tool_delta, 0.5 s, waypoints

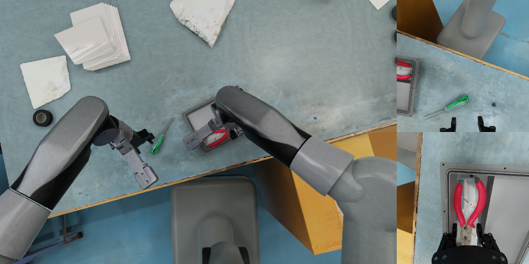R 102 867 59, 9 99 -15, -50 17 85, 37. L -170 792 5, 18 96 -19, -79 3 -61, 42. Camera 908, 0 100 6, 100 0 0

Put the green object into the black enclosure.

R463490443493515508532 L500500500500500500501
